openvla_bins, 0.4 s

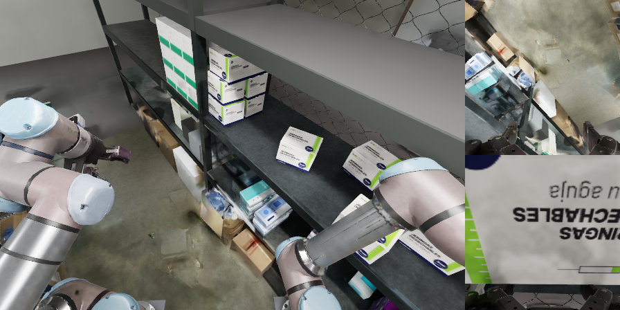R 923 259 898, 33 41 85, -64 -57 52, 88. L -372 17 672, -3 26 96, -100 2 -4, 87. Camera 931, 3 -70 -72

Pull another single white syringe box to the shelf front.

114 137 119 128 128 128 255 128 128 128 128 128 128 254
